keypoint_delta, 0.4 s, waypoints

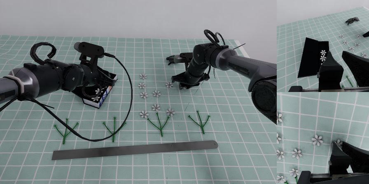R 213 530 464, -4 96 27, 99 0 12, 22. L -109 419 402, 24 69 68, 94 1 -34, 36. Camera 542, 3 78 63, 100 -4 0

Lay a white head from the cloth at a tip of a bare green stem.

R503463489505499507489499505 L500500500504500498496500501
